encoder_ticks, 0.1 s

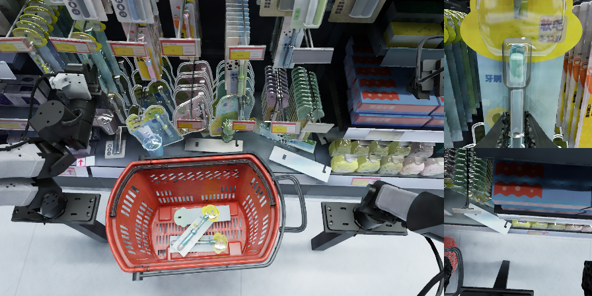R joints -22 62 93 -93 -10 -21, 188 -441 736, 48 0 -88, 2 -100 2, 94. L joints -42 58 7 58 -43 6, 283 295 636, 100 0 8, 0 -100 -2, 14. Camera -206 -25 1222, 45 0 -90, 3 -100 2
1794,2757,3103,990,1933,1804,94,1568,2707,2129,2707,1563,2121,14

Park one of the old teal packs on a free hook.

1794,2757,3103,990,1933,1804,94,1567,2696,2131,2695,1561,2118,0
